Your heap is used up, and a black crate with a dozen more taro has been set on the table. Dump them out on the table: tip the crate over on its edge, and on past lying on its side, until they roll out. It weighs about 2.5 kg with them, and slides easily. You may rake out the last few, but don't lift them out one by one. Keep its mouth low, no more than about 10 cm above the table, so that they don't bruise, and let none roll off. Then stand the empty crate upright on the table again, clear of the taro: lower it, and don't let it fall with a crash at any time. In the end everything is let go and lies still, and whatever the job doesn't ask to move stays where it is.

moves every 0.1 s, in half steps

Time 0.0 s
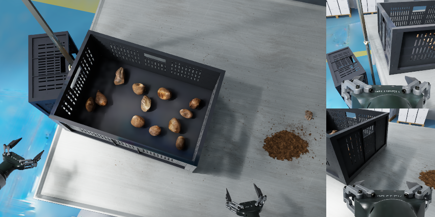C573 R570802265487556582599499517102e519773140 L373802305537558572588502453102e340753160

R489458531513488481460 L503500501500500500460
R476414561523476463460 L504500501500500500460
R464408569528462440464 L509500501500500500460e480484505
R459426560529452423483 L516500503500500500460e475480506
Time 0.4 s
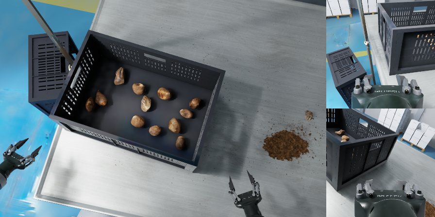C573 R566788275487547587587463533060e522774142 L374803306536558573589502454055e339752161

R453446548525450418493 L522500501500502500460
R451456542522452416500 L526500502499502498460
R450464538522452416500 L529500505499502498467
R449466536523452418500 L530498507502502499481e475488515
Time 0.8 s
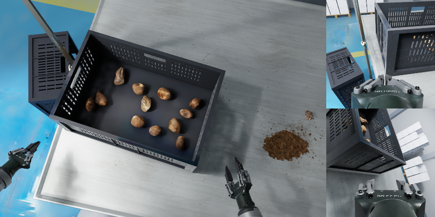C573 R559780283484542589540420545056e525773143 L378803306537558572588501453005e337752162

R448470533521452419500 L532498508502500499495e470484517
R445474531520452417500 L537502502
R443476530523452418500 L539498504
R442476528525450420500e578404456 L538496506501502497500
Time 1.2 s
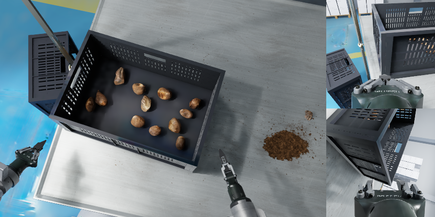C573 R550774290479539590470410532056e528774146 L384803308537558573589502454000e333752165

R436488522521448419500e597380456 L539496508e470494525
R429496520520442415500e582412487 L536500507e462488530
R418496520522438414500e575434508 L539500504
R418496520525438418500 L537500504501502497500
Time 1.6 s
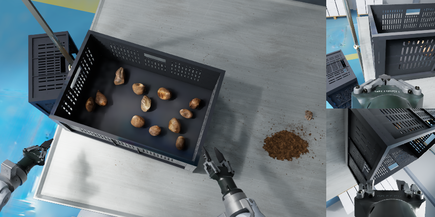C573 R537771295468540586414449491056e546754143 L392803309538557573588501453000e328752171

R412498520525434424500 L534496507e476500527
R409500518522432429500e603392549 L530498507e467492534
R395506515514430442500e616378581 L530498502
R379514512505426452500 L528500503
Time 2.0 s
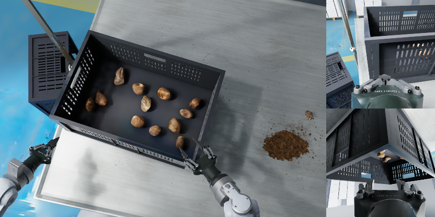C573 R519770298451546574415492448056e564737152 L397803311539556573588501453000e325753176

R375520507493428467500 L524498502501502497500e476492529
R373526499482432477500 L518498504e467482532
R377534487478432474500 L513502500
R382542477481428469500 L508502499
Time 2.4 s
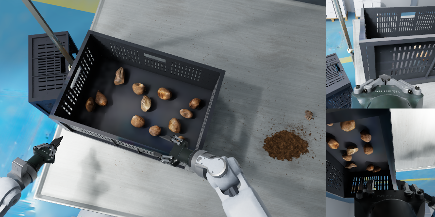C573 R489775297432565533457500410056e581706190 L401802311540555573588500452000e320752181

R433530485489458480500 L504500501e484488516
R482512498496488495500 Le484486514
R503504501
hold
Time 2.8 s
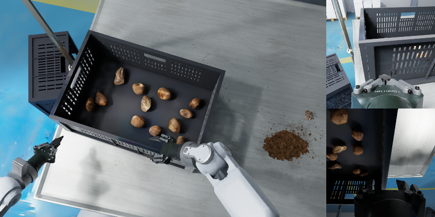C573 R484777296432569523468500405056e580696205 L401802312540555573588500452000e319751183

hold
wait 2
R488530502 L505500509
R478558503 L506498519
R478568499 L506498525e475500551
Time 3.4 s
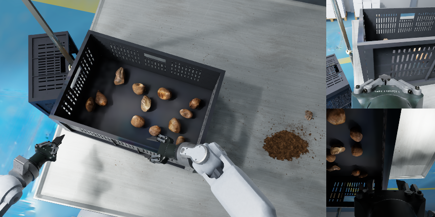C573 R481784297431569523468500405056e579696210 L403802314540555573588500452000e318752186

R485562499 L505500526e467492558
R490554501 L506502525
R494550500 L505502528
R497530499 L501502516e483494536
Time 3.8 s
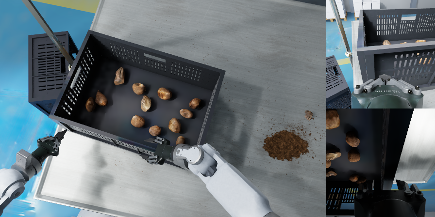C573 R479794297431569523468499405056e578698216 L404801318540555573588500452000e314753194

R499512498 L498502507e482484523
L498504501
L496502501
L496502501
L496502501
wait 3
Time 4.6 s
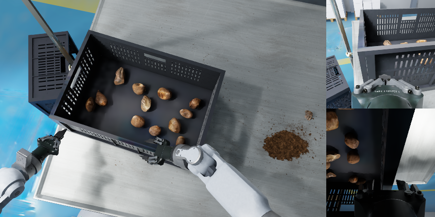C573 R479795297431569522468499405056e578698217 L404802319540555573588500452000e312751197

R500500500500500500460 L501500504
R500500500500500500460 L503500508
R500500500500500500460 L503500509e480480534
R500500500500500500473 L503500509e474470543
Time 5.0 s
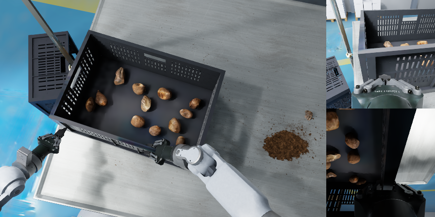C573 R479795297432569523468499405016e578698217 L405801320540555573588500452000e310749201

R500500500500500500484 L503502508
R500500500500500500484 L503502508
R497500499500502500485 L506500523e485488548
R495500498498506501490 L509498539e481484568
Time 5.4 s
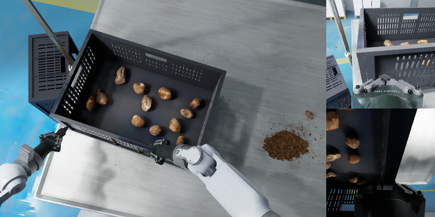C573 R479795298432569523467500406016e578698217 L406803322540556572588499452000e308747207

R492500501496512501490 L515496569504504499500
R486498503496516501490 L518494591504506499500
R480500511496524501490 L525494618509506497500
R476500517496530501490 L533494634513508495500e525542605
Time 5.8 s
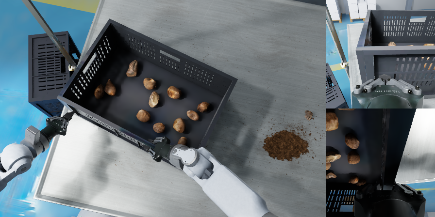C573 R479795304438570535450499414016e578699217 L412803341545553572585499447000e309753227

R475500519497532503490 L543496639514508493500e542556600
R474500522499532503490 L550496639516508490500
R472500522499532503490 L558498634515508489500
R471500520496532501490 L563500629514508491500
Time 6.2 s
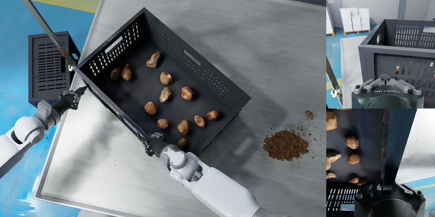C573 R478795313450569552428499431016e577701223 L424802368554542573580500441000e321766246

R471500520496532501490 L573498621512508492500
R469502521499532503490 L577500615509508490500
R468502524499532503490 L585500606504508494500
R468502524496532501490 L589502599501508497500
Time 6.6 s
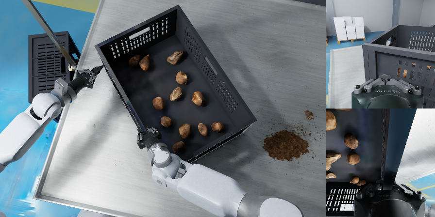C573 R477795321467569564411499454016e573703236 L440802390560536572577500436000e339773264

R470502523497532503490 L598498589499510498500
R469502526499532503490 L602500582500510500500
R469502527499532503490e445514586 L607498571500512500500
R500500500500500500483 L500500500500500500500
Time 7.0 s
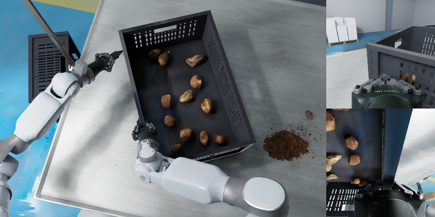C573 R476795328481569570403500474019e567704248 L457801404564535568573500431000e356773279

R500500500500500500484 L500500500500500500500
R525504487498514501480 L515508506
R509502495499508498482 L536484507
R502502493498500501484
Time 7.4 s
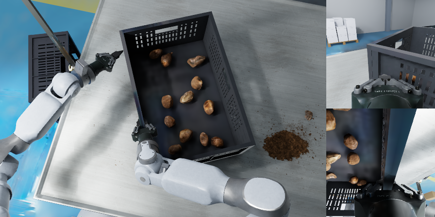C573 R478795327483569570403500477016e567705247 L458802405565536568572500431000e356773279

R499502496498500501485
R499502496498500501484
R499502496
R499502496
R503502497497506499490 L525500504
R508502497497514499490 L547500509
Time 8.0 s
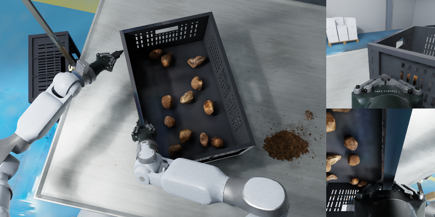C573 R478795326485570570402499480016e566705248 L460802406564536568573501431000e359773280

R522500501499520498490 L591498511
R533500504499522498490 L621496514500504500500
R546500505499526498490 L640496509
R553500507500528500490 L640496509498504501500
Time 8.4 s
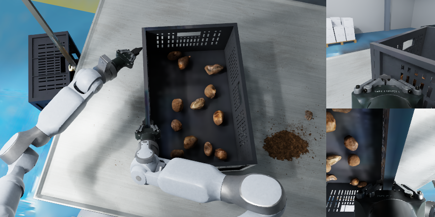C573 R486795327498570571400500497016e565706250 L483802409564536567572501431000e376772287

R556500508500526500490 L637498504
R556500508500524500490 L633498501
R547500509500522500490 L615500497497504499500
R541500507502520499490 L599500494
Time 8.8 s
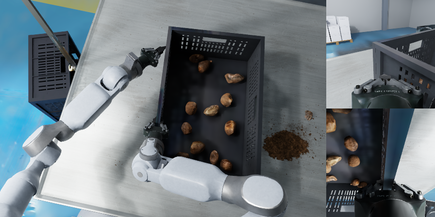C573 R495795328509571570401500513016e566706249 L505802410565537566571500430000e395767291

R527500506502514499490 L568500496
R520500504500508500490 L551502493
R510500505e497488503 L526500495
R505500502e495488504 L515498495e504490505
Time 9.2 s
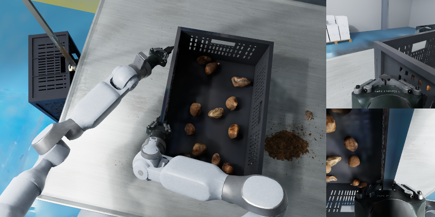C573 R499795329513571570402500519016e566706249 L514802410565537566571500430000e404764292

L513496494e499492504
L510496492
L510496492
L511496494
L511496494
L509496495
L509498495
L507498496
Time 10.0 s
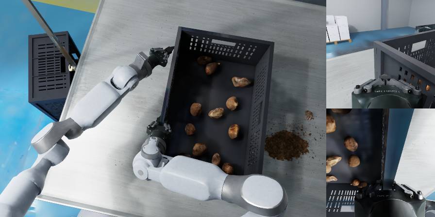C573 R500795329514571570402500519016e566705249 L514802410565537566571500430000e403763293

L507498496
L505498496
L505498496
L503498497
L503498497
L504498499
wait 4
L484498501500500500525
L465496503500500500525
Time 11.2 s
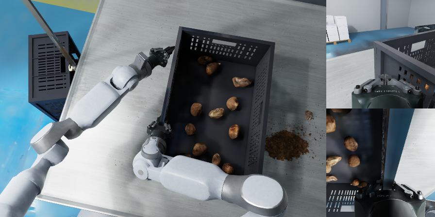C573 R500795329514570570402500520016e566705248 L513802409566537565570500429011e401764293

R506486498501500504490 L434492504501498502520
R513474495502500506490 L408492504499496503507
R515452507504504511490 L379492503499492503500
R510432528506508517490 L368492496498490505500
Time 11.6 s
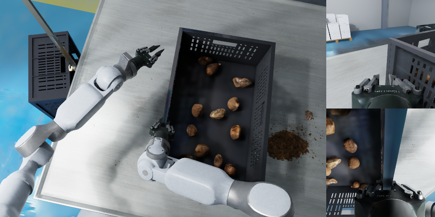C573 R502794327511572568402496520017e569704244 L500800408565539565571499429024e388768291

R501404571512516521490 L370492477496488506500e383518474
R493386604515524525490 L371486468498488505500e383514468
R488374639519532525490 L367488452497488510500
R487368661521536525490 L364490443494486508500
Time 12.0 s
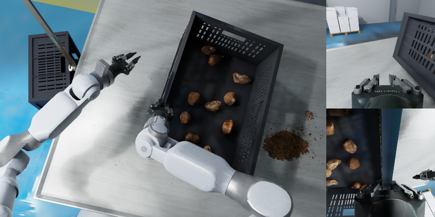C573 R500779341510572568408480534017e567701247 L475800399559545568576499435024e366772284

R496370668521540525490e439470574 L365484432496486508500
R506374665523542524490e435470569 L360486423496486508500
R521380643525538523490 L359486409496488508500e369474424
R531386621525536523490 L356486401497486510500e362452418
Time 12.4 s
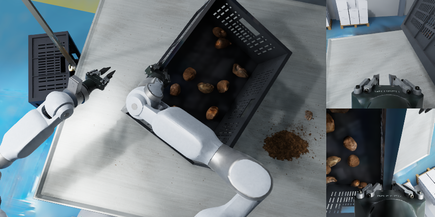C573 R500762370518567572425462554017e555697260 L448799382551551569581498442024e342773269

R542394574527530523490 L354486387498488511500
R548402536527522523490 L357488373497490510500
R557412483527510524490 L354488368499490509500
R567412450527504524490 L357488361498490507500e361268408
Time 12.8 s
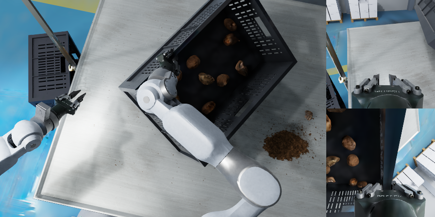C573 R509748376520560578441444558017e559698256 L419798356543555571586499449024e314755247

R575420422527502524490 L364492354499492509500e427062523
R578428408527502524490 L372494354499498511500
R585440395529502524490 L373500351498498511500e592124570
R590452385529500524490 L354504345495496510500e603224528
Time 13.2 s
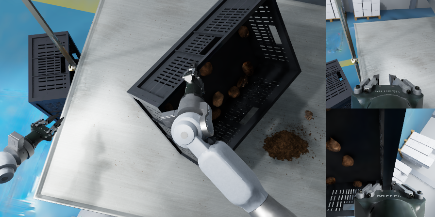C573 R529735356511545589455423545017e577706222 L395796327541556572587500451024e309686251

R593466384527502523490 L376498378497494510500e575340496
R599476386526506521490 L415500419498496507500
R593488394526508521490 L464498468
R587498401524510519490 L478500497e488500472
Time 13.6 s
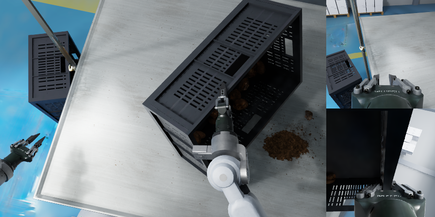C573 R550730335510528596470409530017e579714183 L382797312538559571588500453024e318667250

R581508409523512518490 L490496508e482510466
R578514412523512518490 L491496510
R577524415522510520490 L491498510
R577530415520510521490 L490498508
